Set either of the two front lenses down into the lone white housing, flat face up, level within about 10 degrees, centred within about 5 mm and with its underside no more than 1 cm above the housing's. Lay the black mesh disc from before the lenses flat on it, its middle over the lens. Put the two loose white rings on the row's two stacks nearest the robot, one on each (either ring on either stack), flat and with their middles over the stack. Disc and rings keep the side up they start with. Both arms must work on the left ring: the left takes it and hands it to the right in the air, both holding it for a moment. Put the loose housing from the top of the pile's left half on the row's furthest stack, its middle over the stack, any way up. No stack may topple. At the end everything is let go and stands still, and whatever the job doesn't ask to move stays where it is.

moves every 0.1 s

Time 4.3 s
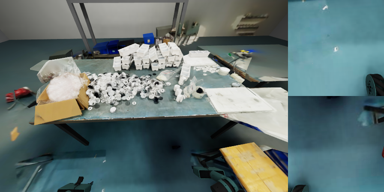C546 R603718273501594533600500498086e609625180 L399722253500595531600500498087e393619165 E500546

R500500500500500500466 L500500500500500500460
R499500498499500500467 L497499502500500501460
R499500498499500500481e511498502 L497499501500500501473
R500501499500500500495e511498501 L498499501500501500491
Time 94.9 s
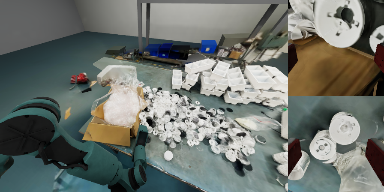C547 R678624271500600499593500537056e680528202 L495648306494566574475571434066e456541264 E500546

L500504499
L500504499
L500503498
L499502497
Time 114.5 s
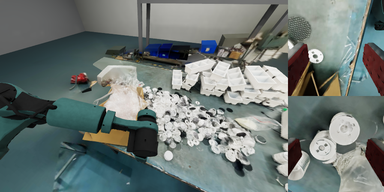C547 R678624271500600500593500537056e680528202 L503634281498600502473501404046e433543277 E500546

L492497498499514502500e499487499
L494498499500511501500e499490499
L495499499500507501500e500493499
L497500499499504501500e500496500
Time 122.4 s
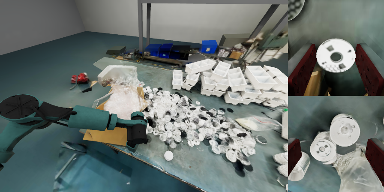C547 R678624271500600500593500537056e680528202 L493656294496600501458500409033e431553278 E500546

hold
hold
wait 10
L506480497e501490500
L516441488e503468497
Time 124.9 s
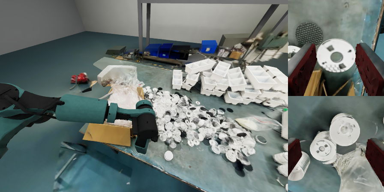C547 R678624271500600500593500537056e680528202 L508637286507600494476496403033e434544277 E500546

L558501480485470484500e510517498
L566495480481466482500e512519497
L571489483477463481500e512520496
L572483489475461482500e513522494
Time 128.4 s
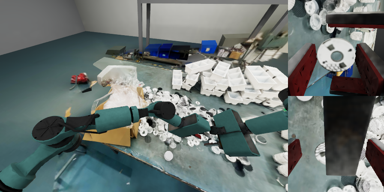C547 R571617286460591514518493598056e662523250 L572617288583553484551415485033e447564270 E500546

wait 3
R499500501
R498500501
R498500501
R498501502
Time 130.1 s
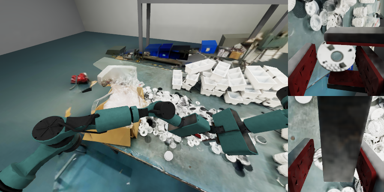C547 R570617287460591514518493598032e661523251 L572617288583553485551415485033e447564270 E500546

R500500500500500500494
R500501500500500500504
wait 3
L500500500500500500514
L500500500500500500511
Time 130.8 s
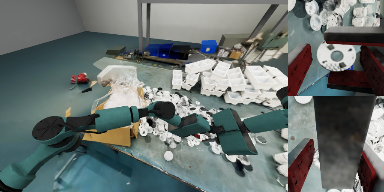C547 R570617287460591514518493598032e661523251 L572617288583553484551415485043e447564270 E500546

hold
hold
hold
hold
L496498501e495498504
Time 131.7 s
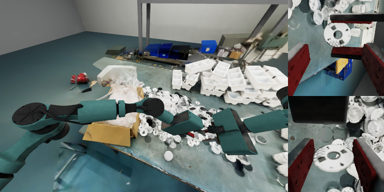C547 R570617287460590514518493598032e661523251 L562611287583553483551415485044e435558276 E500546

L470484501e466481513
L480490500e478488508
L492496502e491495503
L498499502
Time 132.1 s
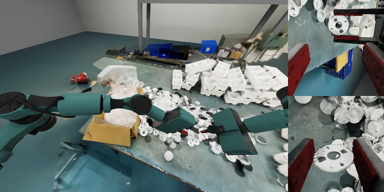C547 R570617287460590514518493598032e661523251 L555607288584553484551415485044e427553280 E500546

hold
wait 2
R502501501e501501499
R506502506501503501500e504501495
R512504512502506502500e507501491
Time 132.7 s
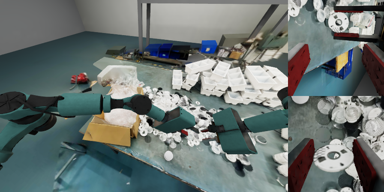C547 R571617289459590516521492597032e663523250 L555607288584553484551415485044e427553280 E500546

R520506518503509503500e511501486
R527507522505512504500e514502481
R535508524506514505500e516503476
R543509526507516506500e517503472
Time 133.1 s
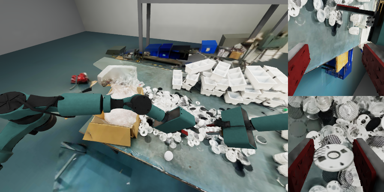C547 R584621299457585531540487591032e668524241 L555607288584553484551415485044e427553280 E500546

R551510525508518506500e517504468
R558510521509519506500e517505464
R563509516510520506500e517507460
R568509509510520506500e516508457
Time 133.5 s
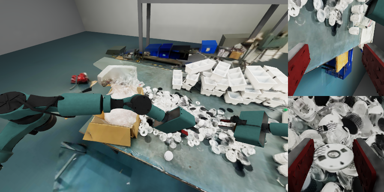C547 R609624308462575555566480573032e676527225 L555607288584553484551415485044e427553280 E500546

R572510500511519506500e513509454
R573509491511519506500e511510451
R571509481512519505500e507511449
R570510470511520506500e503511448
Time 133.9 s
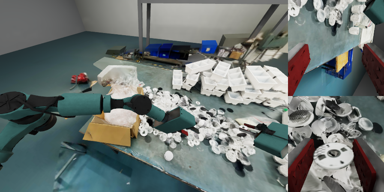C547 R640628303475560576585477547032e680531204 L555607288584553484551415485044e427553280 E500546

R563511460511518506500e500515446
R554506456513517505500e497516447
R545506449512516506500e493515449
R536505444511515506500e490515450
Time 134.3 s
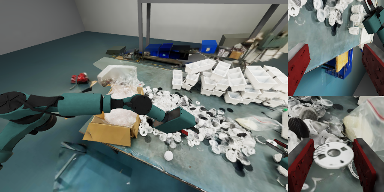C547 R663630283491543590596479520032e678538181 L555607288584553484551415485044e427553280 E500546

R527505441511514506500e487516452
R517504441511512507500e484517455
R509504443510511506500e482516459
R502502445509510506500e481515463
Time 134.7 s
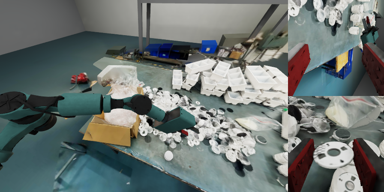C547 R669632259504528596599487499032e672544162 L555607288584553484551415485044e427553280 E500546

R496500449509509506500e480513467
R493499455508508505500e481513471
R491499461507507505500e482512476
R490499467507506504500e484510480
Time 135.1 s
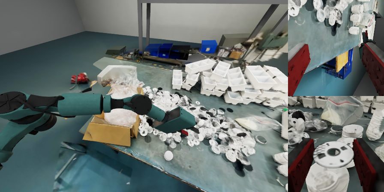C547 R666631240514516598599496487032e664549151 L555607288584553484551415485044e427553280 E500546

R490499474505505503500e487508485
R492499482503504503500e491505490
R496499490502502502500e494503494
R499500497e498501498
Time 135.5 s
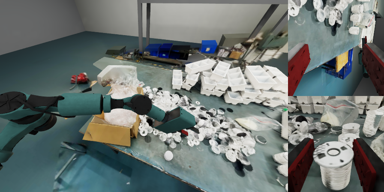C547 R664630233518512598598500482032e661552146 L555607288584553484551415485044e427553280 E500546

hold
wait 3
R502509511e501510502
R505523533e504530506
R504523538e504533508
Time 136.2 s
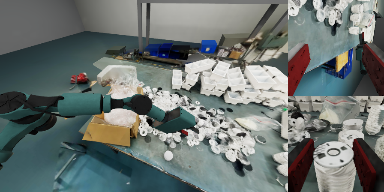C547 R665636241518512598598500482032e661558147 L555607288584553484551415485044e427553280 E500546

R502511520e502516505
R501502505
hold
hold
hold
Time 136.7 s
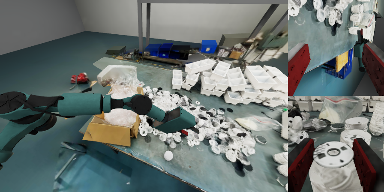C547 R665638245518512598598500482032e662562148 L555607288584553484551415485044e427553280 E500546

R500500500500500500514
R500500500500500500510
hold
hold
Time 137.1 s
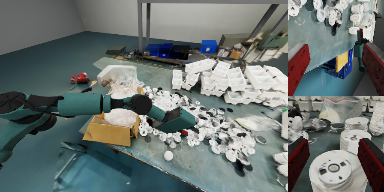C547 R665638245518512598598500482042e662561148 L555607288584553484551415485044e427553280 E500546

hold
hold
R498493492e500490499
R496476476e499469496
R494464467e498455496
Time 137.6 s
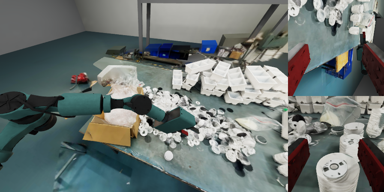C547 R664631238518512598598500482042e662555147 L555607288584553484551415485044e427553280 E500546

R495470474e499463499
R498488488e499483501
R500499497
hold
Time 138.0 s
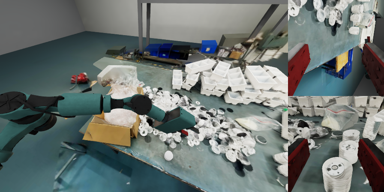C547 R663625233518512598598500482042e661547147 L555607288584553484551415485044e427553280 E500546

hold
hold
hold
hold
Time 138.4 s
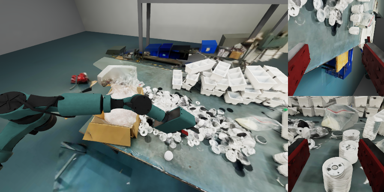C547 R663625233518512598598500482042e661547147 L555607288584553484551415485044e427553280 E500546

hold
hold
hold
hold
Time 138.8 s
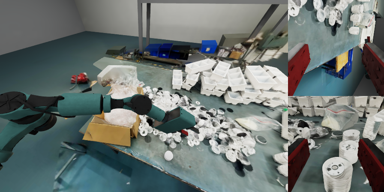C547 R663625233518512598598500482042e661547147 L555607288584553484551415485044e427553280 E500546

hold
hold
hold
hold
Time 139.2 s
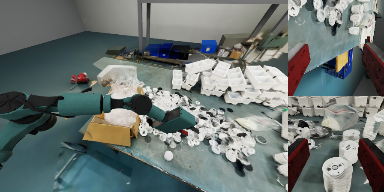C547 R663625233518512598598500482042e661547147 L555607288584553484551415485044e427553280 E500546

done
